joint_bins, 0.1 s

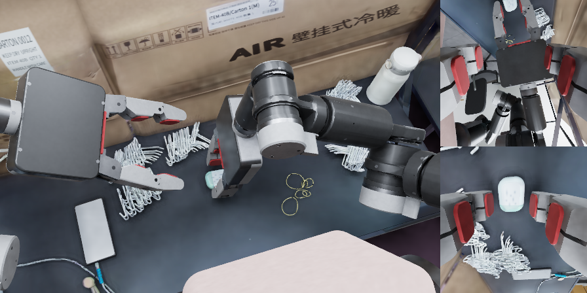R joints -47 113 -154 79 33 -104 -5, 370 -42 34, 4 19 -98, -99 15 -1, 65. L joints -145 -97 112 -97 -68 111 -140, 362 36 265, -10 -73 -68, 93 -32 20, 105. Camera 82 36 897, 38 -11 -92, -29 -96 0

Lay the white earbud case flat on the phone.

126 129 130 128 125 127 127 154 128 128 128 128 128 128 128 254
